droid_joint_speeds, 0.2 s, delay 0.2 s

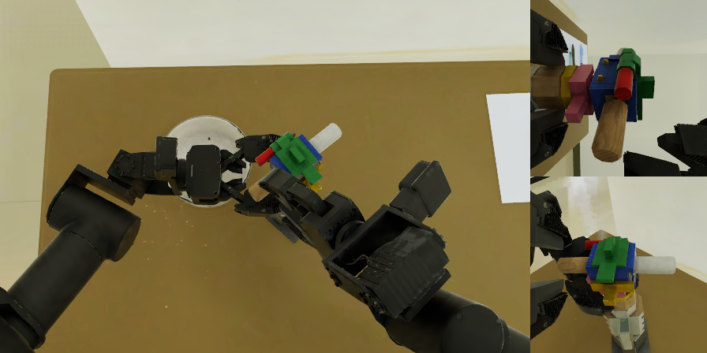R joints -6 -42 35 -151 -119 -25 -75, 360 -54 302, 53 44 -72, -60 -40 -69, 35. L joints -39 20 -65 -54 44 -28 -63, 418 -87 199, -9 -100 -2, -100 9 -1, 47. Camera 154 -16 1156, 27 -3 -96, -10 -100 0

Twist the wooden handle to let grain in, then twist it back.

[-0.05, 0.09, 0.10, 0.20, 0.04, 0.06, 0.11, 0.58, 0.00, 0.00, 0.00, 0.00, 0.00, 0.00, 0.00, 0.97]
